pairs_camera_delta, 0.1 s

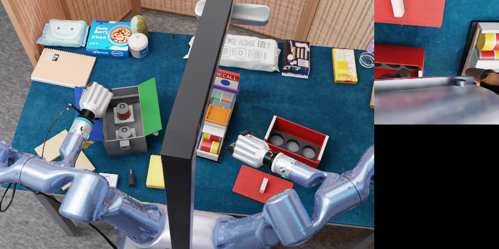R 195 78 1452, 12 9 99, -96 -26 14, 77, tips -23 58 137, -29 153 136, -29 83 76, -47 87 73, -63 88 64. L -291 -67 1512, -7 17 98, 52 -83 19, 55, tips 33 72 137, 38 146 134, 36 85 76, 53 87 71, 71 91 66. Camera 1463, 0 -48 -87

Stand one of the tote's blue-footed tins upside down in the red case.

R: position x=+0 y=+0 z=+0 rotation rx=+0.0 ry=-0.1 rz=+0.0 grip=+5 thumb thumb_x=+0 thumb_y=+0 thumb_z=+0 middle middle_x=+0 middle_y=+0 middle_z=+0 ring ring_x=+0 ring_y=+0 ring_z=+0 | L: position x=+28 y=-9 z=+21 rotation rx=-1.0 ry=-0.2 rz=-1.0 grip=+7 thumb thumb_x=+0 thumb_y=+0 thumb_z=+0 index index_x=+0 index_y=+0 index_z=+0
